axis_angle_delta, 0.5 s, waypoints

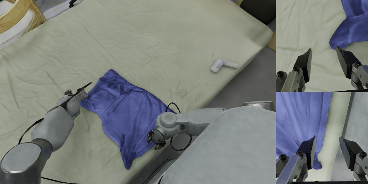R 196 -104 76, 0 20 -98, -100 -7 -2, 40. L 698 33 81, 58 -15 -80, -80 4 -59, 39. Camera 118 65 1093, 31 -29 -91, -68 -73 0

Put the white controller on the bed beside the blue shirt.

right position: 3.1 -7.9 1.1; rotation: -1.00 -0.02 -0.01 5.6; gripper: 4.6
left position: -2.1 4.7 1.4; rotation: -0.72 0.15 0.68 11.7; gripper: 4.0
